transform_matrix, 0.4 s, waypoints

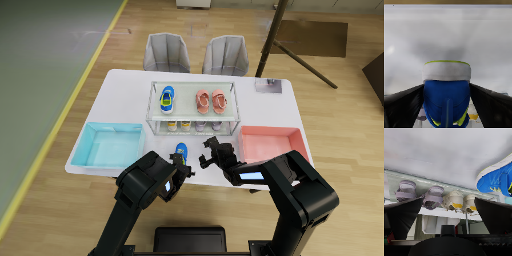R 383 -101 128, 58 26 -77, -40 92 1, 83. L 341 61 42, 63 -7 -77, 11 99 -1, 57. Camera 151 -1 859, 45 -1 -89, -2 -100 0
right matrix: -0.704 -0.402 0.585 0.383 -0.306 0.916 0.261 -0.101 -0.641 0.005 -0.768 0.128; gripper: 0.083
left matrix: -0.768 0.109 0.631 0.341 0.081 0.994 -0.073 0.061 -0.635 -0.005 -0.772 0.042; gripper: 0.057

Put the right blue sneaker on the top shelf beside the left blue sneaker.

right matrix: -0.704 -0.403 0.585 0.383 -0.307 0.915 0.261 -0.101 -0.641 0.004 -0.768 0.128; gripper: 0.084
left matrix: -0.724 0.057 0.687 0.392 0.088 0.996 0.010 0.058 -0.684 0.068 -0.727 0.209; gripper: 0.016
